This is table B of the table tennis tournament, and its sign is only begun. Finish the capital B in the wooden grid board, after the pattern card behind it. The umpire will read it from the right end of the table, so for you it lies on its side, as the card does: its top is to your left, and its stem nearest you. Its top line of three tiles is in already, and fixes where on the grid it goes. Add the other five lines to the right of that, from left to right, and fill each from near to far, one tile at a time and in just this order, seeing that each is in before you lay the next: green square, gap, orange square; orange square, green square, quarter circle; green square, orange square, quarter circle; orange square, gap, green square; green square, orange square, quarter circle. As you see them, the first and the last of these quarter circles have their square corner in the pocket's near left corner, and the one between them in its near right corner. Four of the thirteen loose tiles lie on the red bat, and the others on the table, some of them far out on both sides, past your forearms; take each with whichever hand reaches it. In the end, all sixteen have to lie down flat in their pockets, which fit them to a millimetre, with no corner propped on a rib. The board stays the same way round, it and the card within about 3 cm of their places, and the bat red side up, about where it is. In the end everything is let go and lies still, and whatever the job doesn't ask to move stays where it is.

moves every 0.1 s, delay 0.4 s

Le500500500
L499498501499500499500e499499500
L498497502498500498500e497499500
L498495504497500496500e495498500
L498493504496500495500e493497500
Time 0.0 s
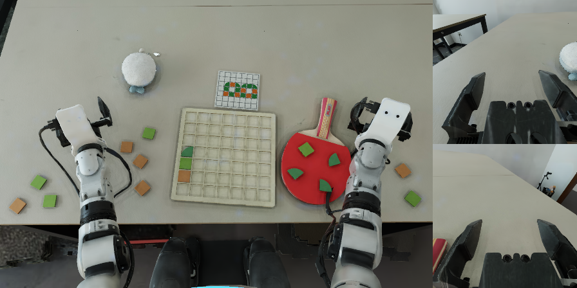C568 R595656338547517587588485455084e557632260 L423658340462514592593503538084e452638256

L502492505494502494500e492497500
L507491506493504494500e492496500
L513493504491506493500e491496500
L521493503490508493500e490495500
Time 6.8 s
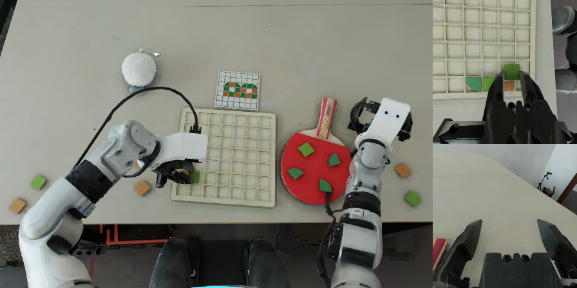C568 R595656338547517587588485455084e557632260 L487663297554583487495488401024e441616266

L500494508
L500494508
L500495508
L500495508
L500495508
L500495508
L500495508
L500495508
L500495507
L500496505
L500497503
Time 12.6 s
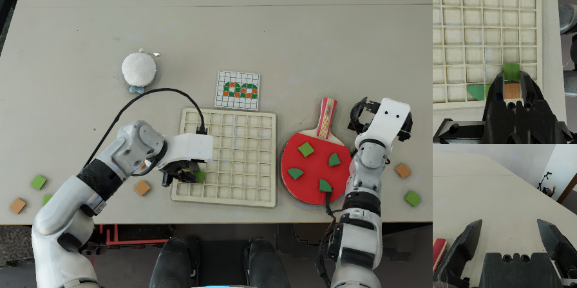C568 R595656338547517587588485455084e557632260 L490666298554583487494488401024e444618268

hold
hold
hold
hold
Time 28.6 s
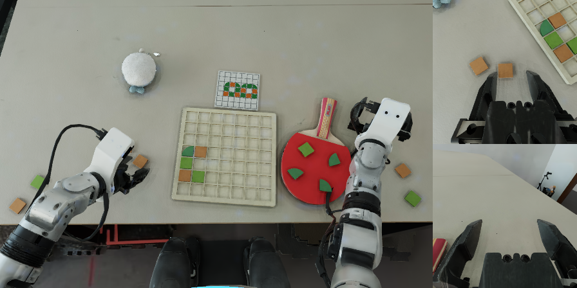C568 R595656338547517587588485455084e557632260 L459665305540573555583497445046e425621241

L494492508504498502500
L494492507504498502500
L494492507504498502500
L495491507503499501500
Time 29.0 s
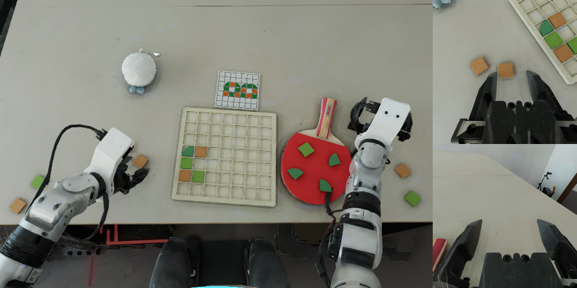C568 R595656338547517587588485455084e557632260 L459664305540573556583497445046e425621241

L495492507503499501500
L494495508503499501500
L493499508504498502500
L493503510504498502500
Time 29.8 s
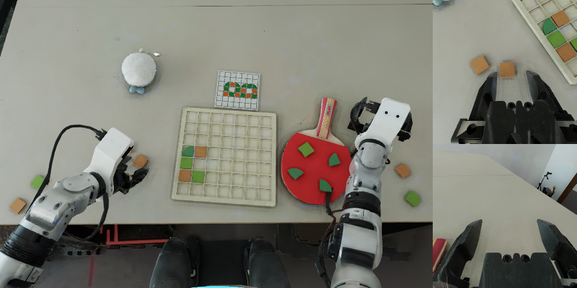C568 R595656338547517587588485455084e557632260 L458666305539573556584497445046e425621241

L494503506503499502500
L493503503501498502500
L493503501500498503500
L493503501500498503465
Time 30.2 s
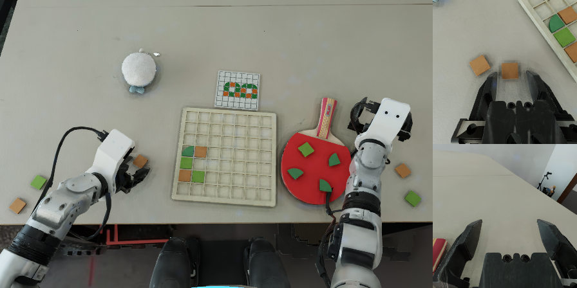C568 R595656338547517587588485455084e557632260 L458669307539572557584498446046e426623241

L493503500499498502465
L495502499499499501478
L496502499499499501489
L496502499499499501489
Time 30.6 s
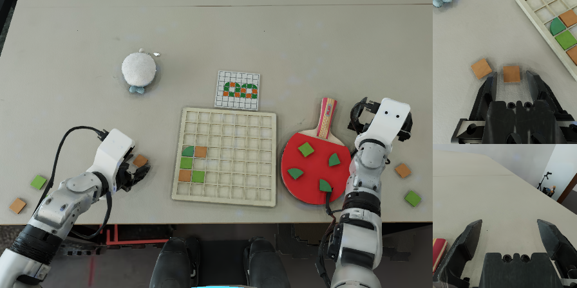C568 R595656338547517587588485455084e557632260 L458669308539570559584499446040e427623241

L495503499499499502489
L500494498499500502490
L504486496498501502490
L521479492497507501490
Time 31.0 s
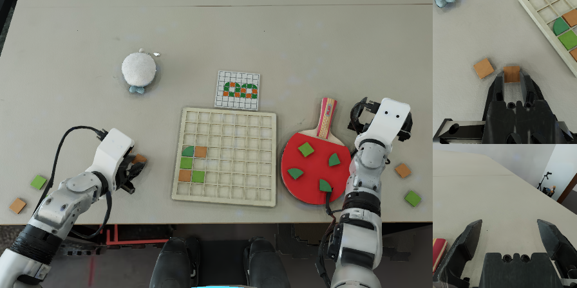C568 R595656338547517587588485455084e557632260 L458669308538570560584500446024e427623242

L536472492498512500490
L548475492499521501490
L552485487496529503490
L548494486494533504490
L538499488495534506490
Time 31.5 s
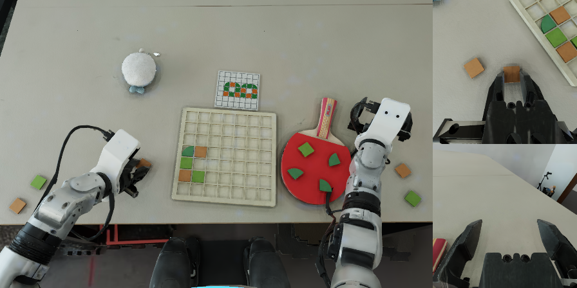C568 R595656338547517587588485455084e557632260 L462666305541574554581498441024e427622243

L530504491495533507490
L527505493496533507490
L523506495497531507490
L519506497499530507490
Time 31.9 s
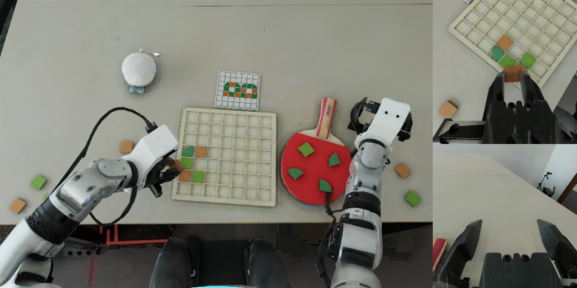C568 R595656338547517587588485455084e557632260 L481660301557576532555494417024e431620253

L513505500500524506490
L509503503501519505490
L504501505502511503490
L502498507503506502490
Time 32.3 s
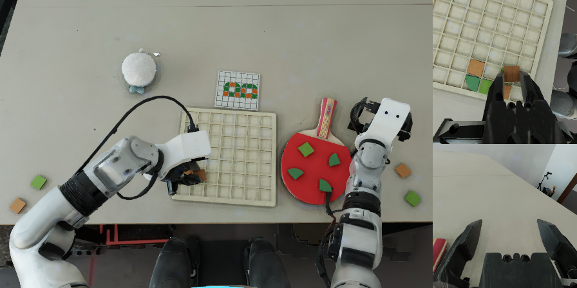C568 R595656338547517587588485455084e557632260 L492662297559581501517489402024e439617264

L499496508504502500490
L500494509504500500490
L500493509504500499490
L499493509504499500490
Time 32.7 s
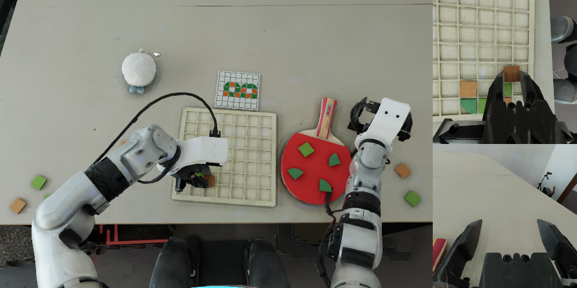C568 R595656338547517587588485455084e557632260 L496665295554583486496486401024e445616269

L500493509504499499490
L500493509504499499490
L500493509504499499490
L500493509504499499490
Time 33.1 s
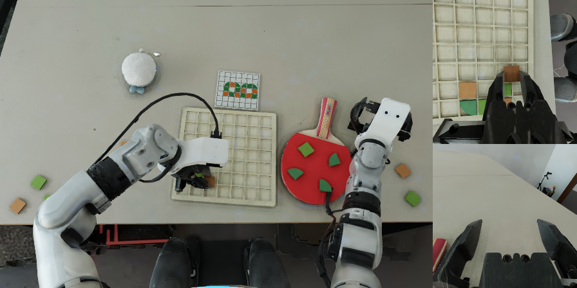C568 R595656338547517587588485455084e557632260 L496665295553583485495486401024e446616269

L500493509504499499490
L500493509504499499490
L501494508504500499490
L501495506
L500497504
L500498503
L500498503
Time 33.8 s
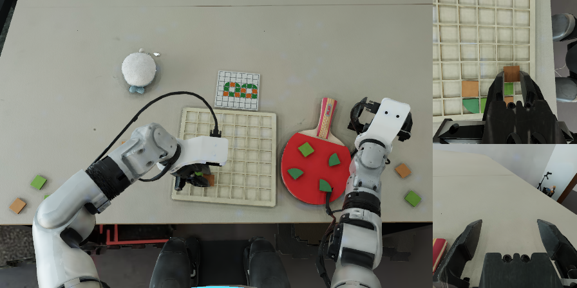C568 R595656338547517587588485455084e557632260 L496664296553584487495487401024e446616269

L500498503
L500498502
L500498502
L500498502
L500498502
L500498501
L500498501
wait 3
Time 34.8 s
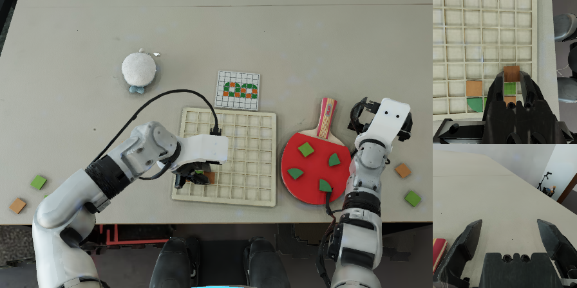C568 R595656338547517587588485455084e557632260 L496664297553584488495489401024e446615270

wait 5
L501501501
L502503501500501500490
L502505501
L501506500
L500509499
L500512498
L499510498
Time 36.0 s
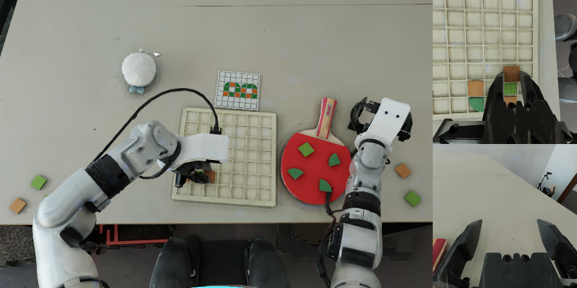C568 R595656338547517587588485455084e557632260 L496664298554584488495490401024e446615270

L499506498
L499504498
L499504498
L499504498
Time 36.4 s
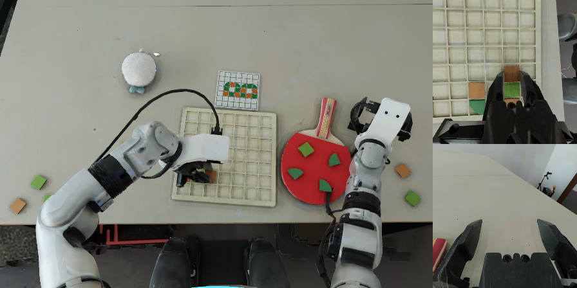C568 R595656338547517587588485455084e557632260 L497665298554583489494490401024e447616270

L499504497
L500503497
L500503497
L500503497
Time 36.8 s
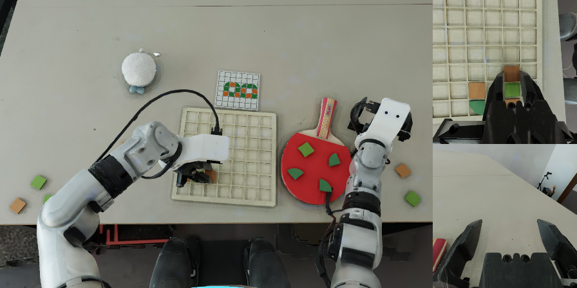C568 R595656338547517587588485455084e557632260 L496665298554583489494491401024e447616270

L500503497
L500503497
L500503498
L500502498
L500502499
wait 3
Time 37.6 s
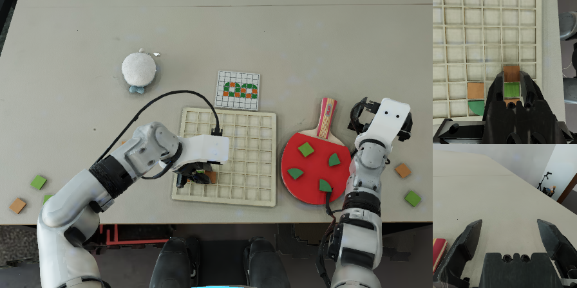C568 R595656338547517587588485455084e557632260 L496666298553584488494490401024e447617270

L503502501
L506502502
L505501502
L503501502
L502501501
L501501501
L501500501500501501514
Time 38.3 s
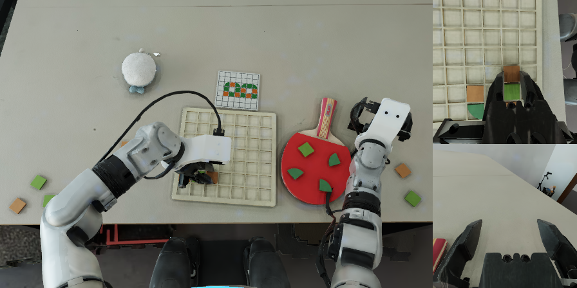C568 R595656338547517587588485455084e557632260 L498666298554583488494489401024e448617270

L501501501500501501510
L501501501500500501506
hold
hold
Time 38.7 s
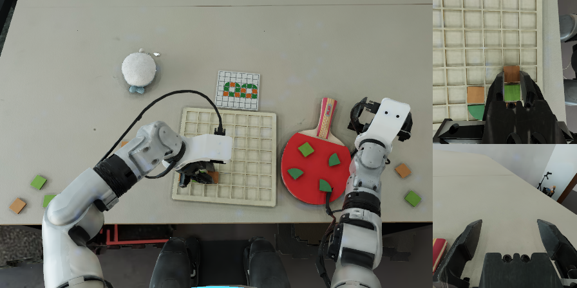C568 R595656338547517587588485455084e557632260 L498666298554583487494489401025e448617270

hold
hold
hold
hold
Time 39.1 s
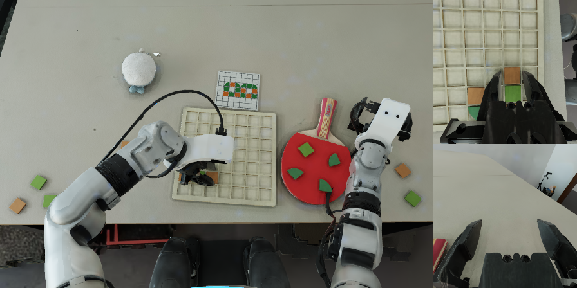C568 R595656338547517587588485455084e557632260 L498667298553584487494489401033e449617271

hold
L494494500501494499500
L488490499501489498500
L477486496502478496514
L472486494502470494514
L463487493503463494508
L461486493504461493500
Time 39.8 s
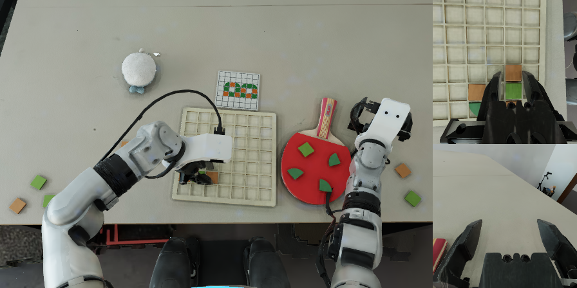C568 R595656338547517587588485455084e557632260 L496666299552585491498490401033e447617269

L455486493505460494500
L452485495507459494500
L447485496508459495500
L443485498510459495500
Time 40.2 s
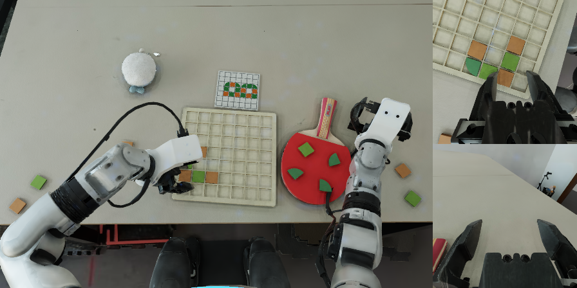C568 R595656338547517587588485455084e557632260 L484664296554583514535492407046e433617258

L436484499511460496500e487477447
L432484501512460497500e493476452
L427483504512464499500
L423482506512468501500
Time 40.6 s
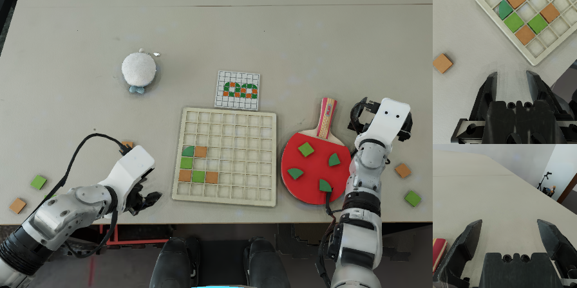C568 R595656338547517587588485455084e557632260 L464664291541581542576495436046e423614239

L423486504511475502500
L426490501509480502500
L439494499506487502500
L450499496503491502500
